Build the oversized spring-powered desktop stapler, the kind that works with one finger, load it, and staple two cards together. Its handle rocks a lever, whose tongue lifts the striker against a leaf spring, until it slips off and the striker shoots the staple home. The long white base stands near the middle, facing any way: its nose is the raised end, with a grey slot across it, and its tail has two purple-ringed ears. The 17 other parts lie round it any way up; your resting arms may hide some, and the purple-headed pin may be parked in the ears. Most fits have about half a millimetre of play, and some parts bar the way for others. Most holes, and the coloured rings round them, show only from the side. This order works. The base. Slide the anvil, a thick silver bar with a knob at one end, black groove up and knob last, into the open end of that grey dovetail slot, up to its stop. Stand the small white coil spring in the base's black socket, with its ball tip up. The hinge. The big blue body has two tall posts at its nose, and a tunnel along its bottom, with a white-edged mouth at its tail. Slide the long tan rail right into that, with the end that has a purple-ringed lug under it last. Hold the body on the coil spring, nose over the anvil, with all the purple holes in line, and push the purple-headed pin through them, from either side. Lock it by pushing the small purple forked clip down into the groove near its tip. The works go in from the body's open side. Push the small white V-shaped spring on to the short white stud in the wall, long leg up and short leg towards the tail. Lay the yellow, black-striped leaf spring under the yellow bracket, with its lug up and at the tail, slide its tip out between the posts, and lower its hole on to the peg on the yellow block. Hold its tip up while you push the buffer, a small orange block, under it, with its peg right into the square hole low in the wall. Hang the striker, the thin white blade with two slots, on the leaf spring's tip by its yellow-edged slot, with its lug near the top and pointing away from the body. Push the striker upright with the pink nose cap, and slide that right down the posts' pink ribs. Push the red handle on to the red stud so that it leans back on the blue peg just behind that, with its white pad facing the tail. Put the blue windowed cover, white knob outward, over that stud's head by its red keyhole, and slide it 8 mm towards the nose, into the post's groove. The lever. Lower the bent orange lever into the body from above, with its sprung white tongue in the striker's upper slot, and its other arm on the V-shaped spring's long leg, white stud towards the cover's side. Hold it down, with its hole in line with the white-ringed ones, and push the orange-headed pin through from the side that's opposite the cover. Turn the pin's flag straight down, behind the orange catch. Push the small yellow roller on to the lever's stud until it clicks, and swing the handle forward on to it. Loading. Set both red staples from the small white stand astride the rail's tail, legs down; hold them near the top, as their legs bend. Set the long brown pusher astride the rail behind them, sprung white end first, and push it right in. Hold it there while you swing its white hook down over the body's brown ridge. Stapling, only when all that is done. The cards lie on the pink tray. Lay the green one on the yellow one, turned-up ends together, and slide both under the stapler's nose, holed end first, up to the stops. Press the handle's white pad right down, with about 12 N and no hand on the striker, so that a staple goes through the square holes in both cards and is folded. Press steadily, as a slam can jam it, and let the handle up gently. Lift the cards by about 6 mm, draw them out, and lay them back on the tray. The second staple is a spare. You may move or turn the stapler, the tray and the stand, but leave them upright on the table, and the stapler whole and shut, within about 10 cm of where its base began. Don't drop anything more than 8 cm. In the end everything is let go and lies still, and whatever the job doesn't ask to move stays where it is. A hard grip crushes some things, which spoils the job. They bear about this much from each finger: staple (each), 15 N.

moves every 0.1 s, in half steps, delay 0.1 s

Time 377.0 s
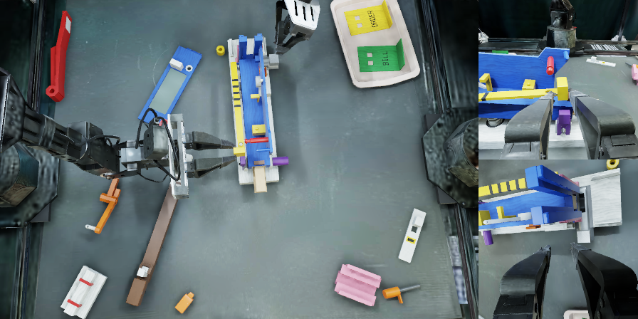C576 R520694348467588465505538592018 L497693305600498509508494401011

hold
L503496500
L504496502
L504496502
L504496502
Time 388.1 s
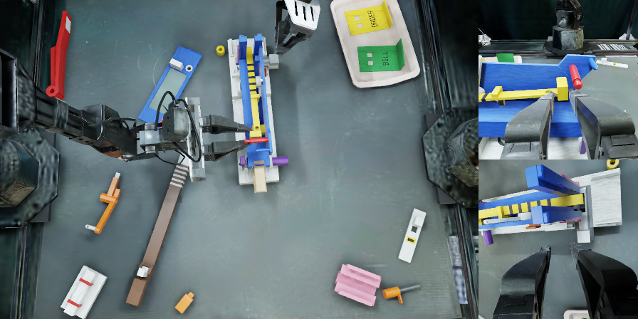C576 R520694348467588465505538592018 L505693313600499508508495400011

hold
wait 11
L500502500501502499490
L501504499504502499490
L500508503
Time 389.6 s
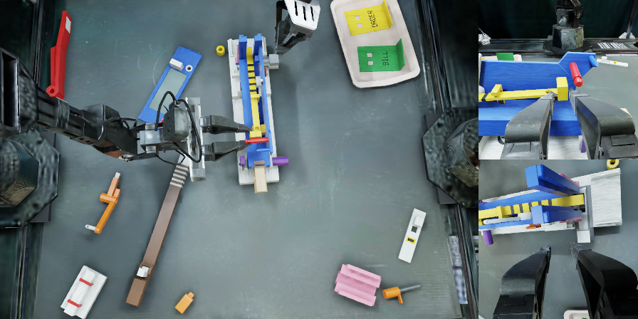C576 R520694348467588465505538592018 L505694313600499507507496400011

L500508503504500499490
L500506503
hold
hold
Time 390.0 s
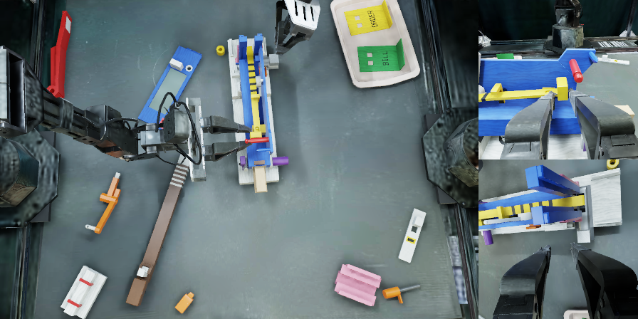C576 R520694348467588465505538592018 L505694313600498507507498400011

hold
hold
hold
R503470500503496503522 L500502500499500501514
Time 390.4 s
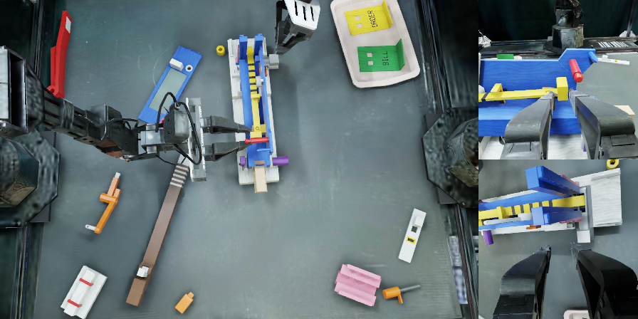C576 R520694348467588465505538592018 L505694313600498507507498400011

R506440500502492506522 L500502500500500503509
R504440502502492506512 L500502500500500503506
R501438489505488509500
R494434473506486513500
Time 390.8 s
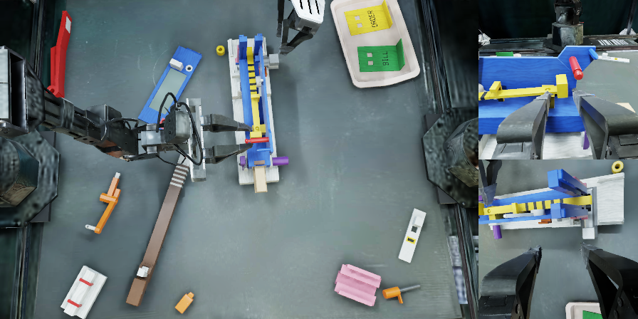C576 R521687347467587464500538592039 L505695313600500507507498400020

R490424458508482515500 L500494500
R488444465505486512500 L500496503
R483458451504484510500 L487496501
R478464439505482512500 L473494497
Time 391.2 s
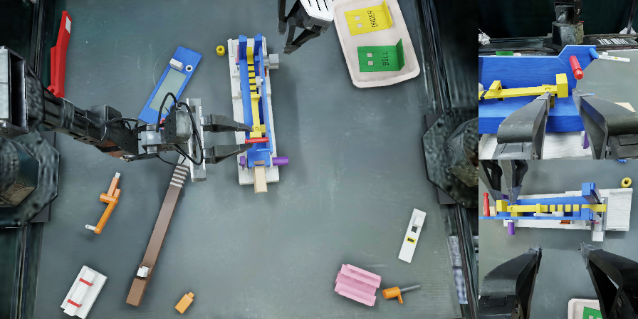C576 R520678342464586464490535593039 L505695313600500507507498400020

R475462423505480514500 L460494498
R482474441504486510500 L469494498
R484486440502486509500 L466496498
R481492434502486509500 L460496498
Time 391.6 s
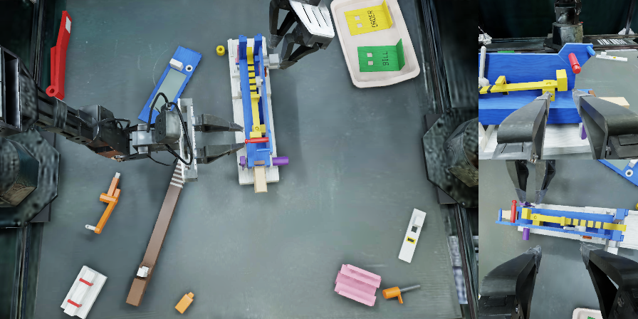C576 R517673332462585463479531593039 L500695313600499507507498400020

R476492416501482510500 L453498496
R482496435501486507500 L466498498
R482500438501488507500 L474494501502496509500
R478502434502488509500 L477492504503496516500
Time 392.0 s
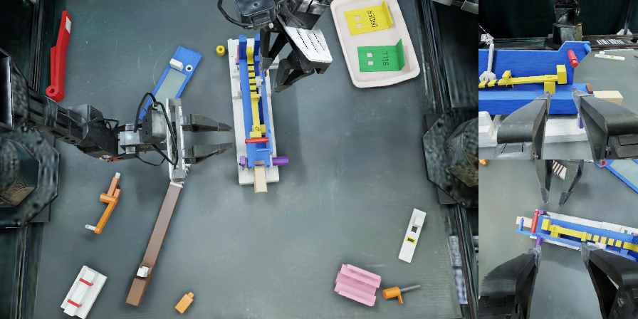C576 R513671321461584461470528591039 L495694313600500508508499400020

R475504418502484511500 L477488504505496520500
R480504435501488507500 L484496501503498516500
R482508438501488507500 L487496501502498517500
R478514434501488507500 L489496499502498520500
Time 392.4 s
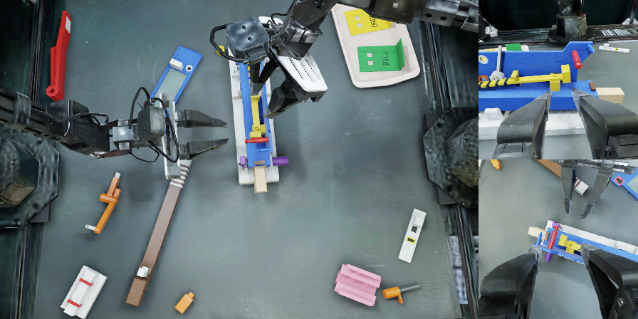C576 R509672310460582460461525589039 L493692314599510510510501401020

R475516421502486509500 L487490498502498520500
R481512437500490506500 L490494495502500514500
R482518438500490506500 L490494495501500516500
R480524435500488506500 L489490494500500518500
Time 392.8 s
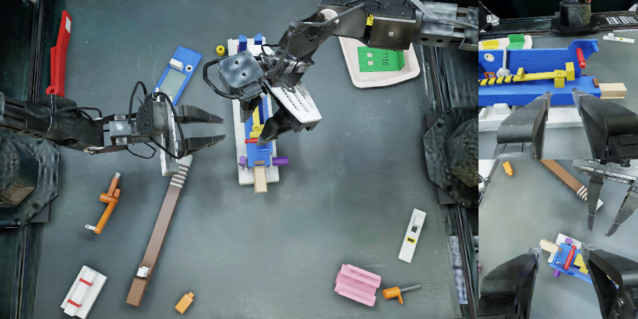C576 R506673299458580458454521586039 L491690315597520512512503401020

R473528422502486506500 L491486492499500520500
R481528437500490503500 L495488491499500511500
R481532439500490503500 L495484491499500511500
R478534436501490504500 L492482491499502514500
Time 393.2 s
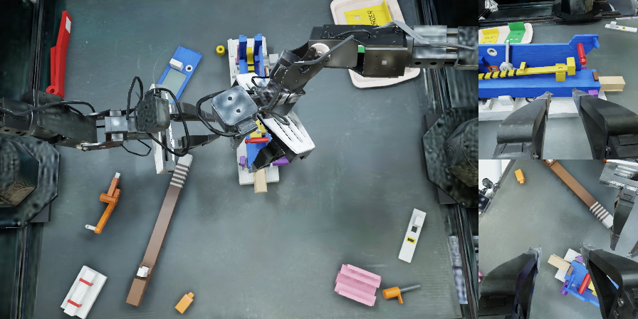C576 R502675289457579456447518583039 L489689315595529513513504401020

R473542425501488504500 L488478489499502517500
R482532438501490501500 L494482490499502511500
R482536441501490501500 L491482490499502511500
R477538438501490504500 L487480485499504514500
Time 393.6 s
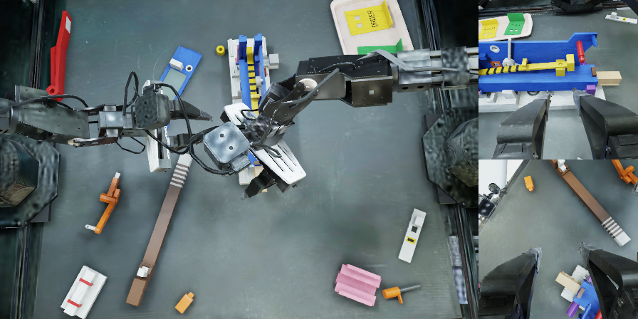C576 R498680279457578454442515580039 L486686315592538513513504401020

R470542427501488507500 L481476485498502518500
R478530442501490504500 L488482487498502513500
R475530445501492504500 L484482485497502511500
R472536442501492507500 L478478485496504514500
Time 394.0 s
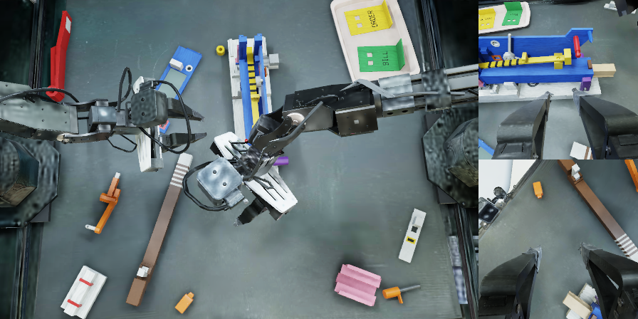C576 R495685269458577452437512576039 L482683314588546513512504401020

R469544429502490509500 L471474483496504517500
R479530444501492504500 L481480485498504513500
R478534448501492504500 L478480485498502513500
R473544446501492507500 L471478483498502515500
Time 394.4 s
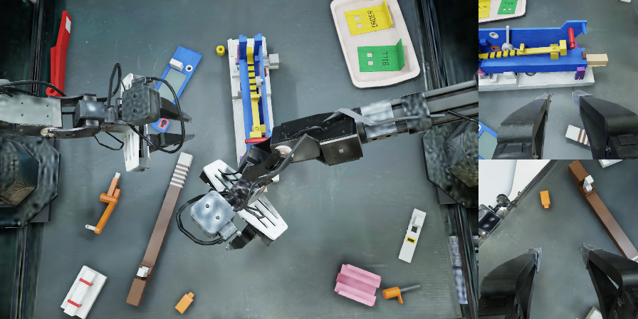C576 R491691260457576451432509573039 L477680312583554510511502401020

R468552437501490507500 L463474482499504517500
R479536446501492504500 L475480484501504513500
R479542452501494504500 L471480486498504513500
R474552453501492507500 L461480484498504515500
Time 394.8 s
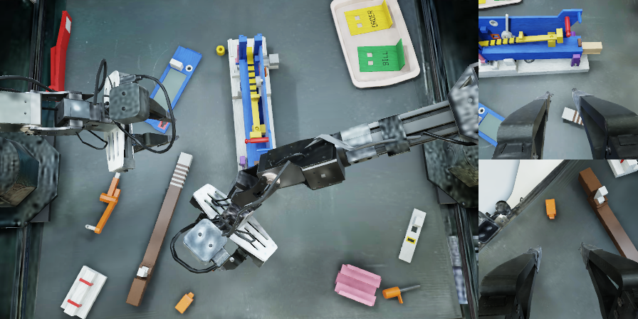C576 R487698252457575450428506569039 L471676310578562509510502401020

R472566447501492507500 L453474480498504518500
R481544458501494504500 L470480484498504513500
R485544465500496503500 L460480482498504515500
R482550471500496503500 L444480483496504520500
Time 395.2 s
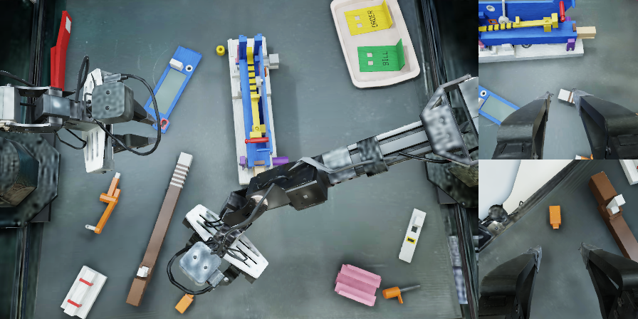C576 R484707245457574449425503566039 L462673308572569508509502400020

R482556471500496503500 L442478482496504520500
R489534478 L437478481496504520500
R494514484 L433478482497504521500
R496504490 L427480482497504521500
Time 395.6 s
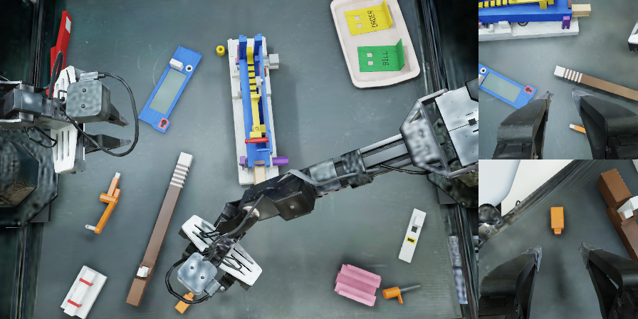C576 R482714243457574448424502565039 L450669306564577505508500400020

R496502493 L426482486497502521500
R499502493 L431486486499502520500
R499502493 L443488490498502518500
R498500494 L454492490499502517500
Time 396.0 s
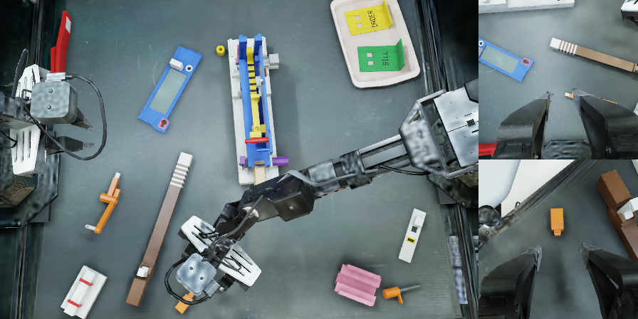C576 R481714242457574448424502565039 L437666304555583504507500400020

R499500496 L471494494499502511500
L478498496500500508500
L480502496500500508500
L483504496500500508500
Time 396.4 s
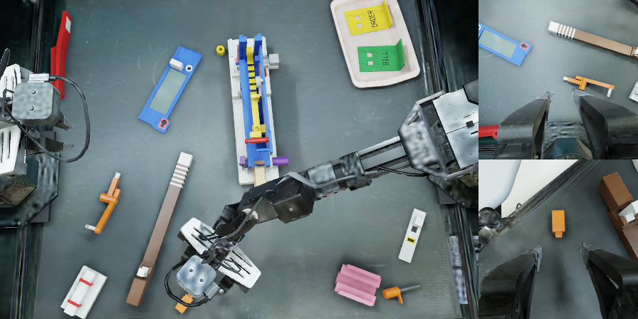C576 R481714242457574448424502565039 L431665304551586504507500400020

L486506496500502508500
L488506495500502508500
L488508495498500510500
L488508495499500511500
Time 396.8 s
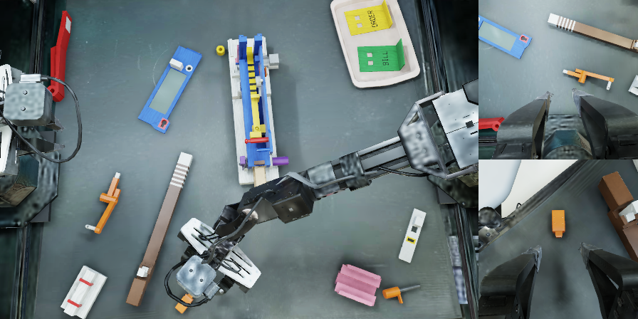C576 R481714242457574448424502565039 L428666303549587504507500400020

L489508497501500510500
L495506497501502507500
L501506499
L503506497
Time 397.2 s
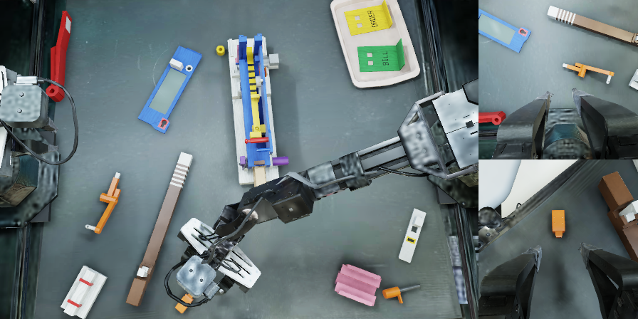C576 R481714242457574448424502565039 L426666303547588504507501400020

L503506497
L504506499
L504506499
L504504499
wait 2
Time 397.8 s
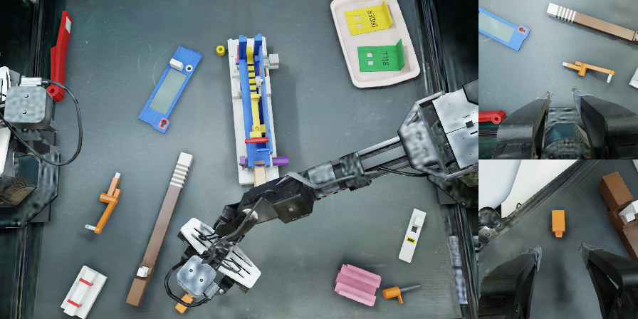C576 R481714242457574448424502565039 L426667303545589504507501400020

hold
hold
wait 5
R492514491
R488526481503498500500
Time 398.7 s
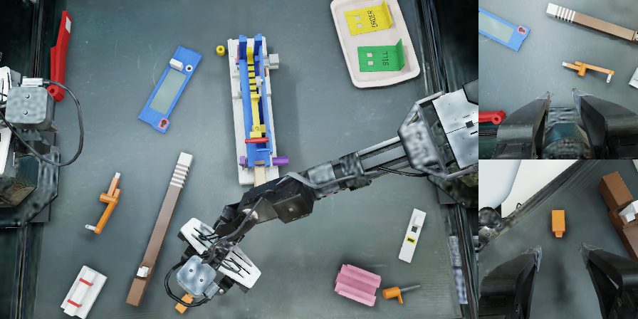C576 R481714242457574448424502565039 L427666303545589504507501400020

R488524481
R490522477
R490518477
R488516481
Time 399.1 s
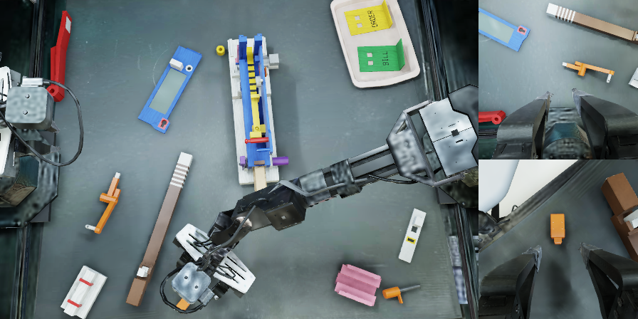C576 R478718239457574448423501564039 L427666303545589504507501400020

R493516483
R494512487
R495512486
R495512486
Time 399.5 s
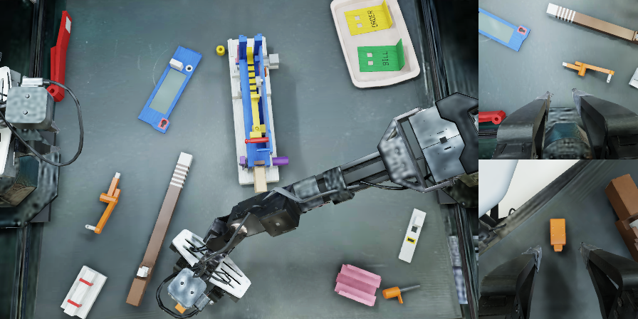C576 R477721237457574448423501564039 L427666303545589504507501400020

R495510486
R496510487
R496506490
R499502493
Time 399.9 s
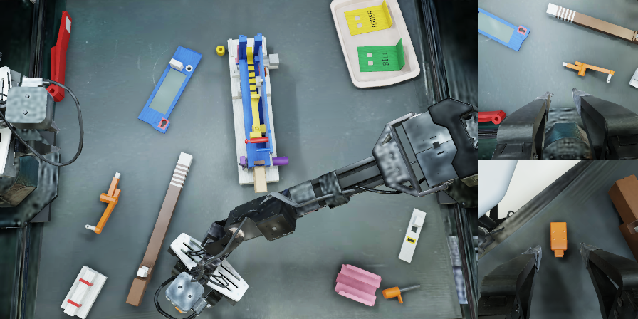C576 R476723236457574448423501564039 L427666303545589504507501400020

R502498493
R502500493
R502500496
R503498495
R500498494
R502500496
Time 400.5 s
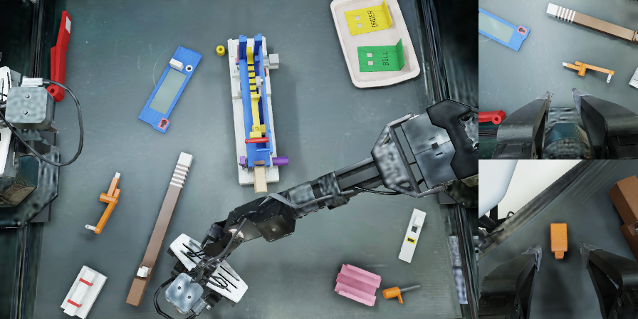C576 R476722235457574448423501564039 L427666303545589504507501400020

hold
hold
hold
R500500500500500500461
R500500500500500500461
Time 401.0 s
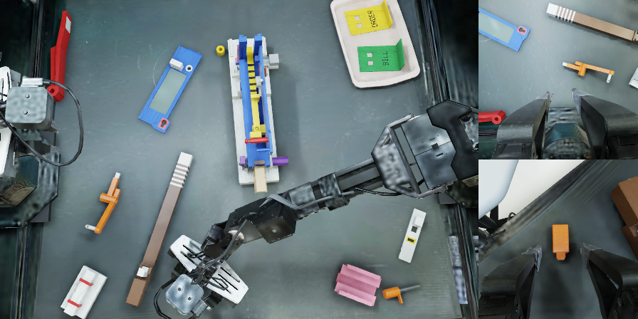C576 R476722235457574448423501564026 L427666303545589504507501400020

R500500500500500500474
R501500499501500501484
R501502501501500501484
R500500500500500500484
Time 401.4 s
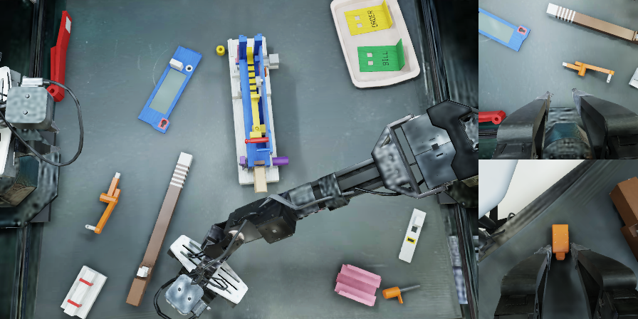C576 R476722235457574449424500565017 L427666303545589504507501400020

hold
hold
hold
hold
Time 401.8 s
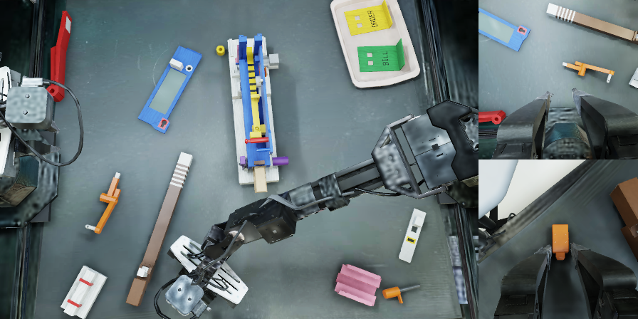C576 R476722235457574448423500564017 L427666303545589504507501400020

hold
R500476500 L525494504499496490512
R500452503 L553488509498494483512
R498424504499504501490 L574492517498490477507
R493400507496508504490 L584496525499486474500
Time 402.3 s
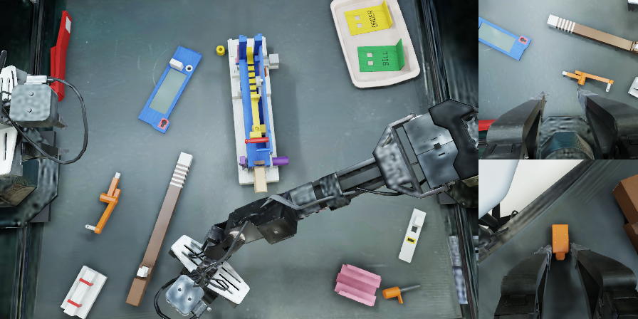C576 R477720235459576449424503565017 L434665304552585504509500400031

R491390508494508502490 L582502526500484473500
R502396520493514498490 L578510530500484476500
R508398533490520495490 L572516532500486476500
R513404542489524494490 L569518535501486477500
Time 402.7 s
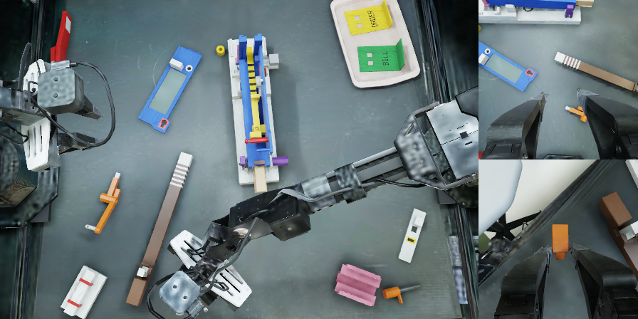C576 R479705236457575449429508570017 L448665308565576509517497401031

R521420556488526492490 L567520536500484476500
R526430565486528491490 L566520538501486475500
R525442564488526492490 L556518536503486476500
R527448564486528491490 L553518536503488476500
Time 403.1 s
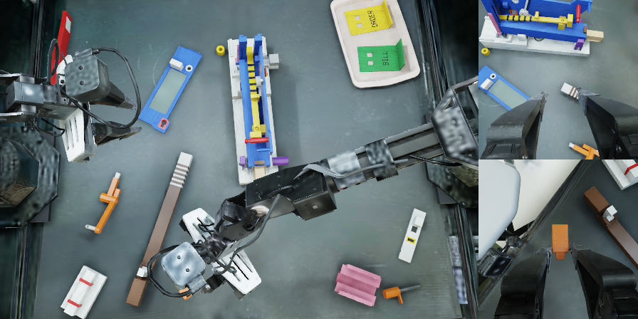C576 R483693244454574450442517579017 L460667314575564515525494403031

R531450568487528488490 L555516531501490475500
R529456563488526489490 L545518530501492477500
R529458565486526491490 L541516525500492476500
R534462569486528491490 L541516522499494474500
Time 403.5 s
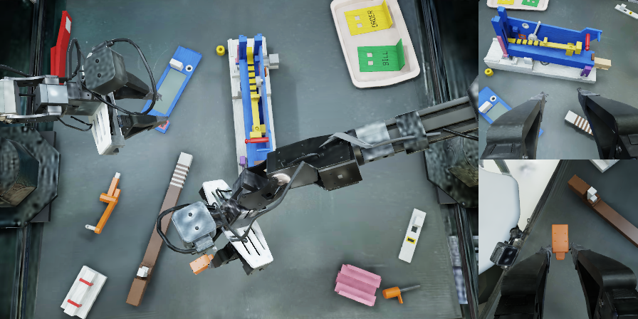C576 R489687253452573452456528585017 L469669318583553519529490405031

R530468561486526491490 L534516518500496479500
R530468564486528491490 L532516515498498477500
R534468569485530489490 L532514509496500474500
R529474563488524489490 L525512507496500477500
